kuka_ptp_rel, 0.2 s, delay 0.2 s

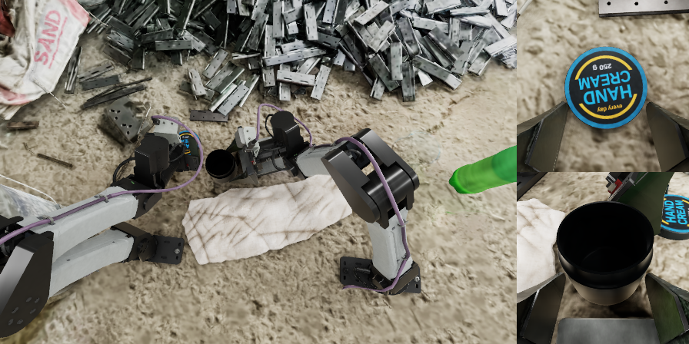R joints 41 130 61 49 -67 -17, 248 110 33, -33 94 -13, 94 33 -2, 87. L joints -17 72 13 22 -13 -9, 286 260 21, 82 0 -58, -1 -100 -1, 87. Camera 38 -16 718, 28 6 -96, 11 -99 -3

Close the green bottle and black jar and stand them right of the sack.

R: PTP_REL {A1 0.93, A2 0.61, A3 0.85, A4 0.39, A5 0.88, A6 0.68}
R: GRIP(87.0)
L: PTP_REL {A1 0.30, A2 1.20, A3 0.83, A4 0.29, A5 0.21, A6 0.16}
L: GRIP(87.0)
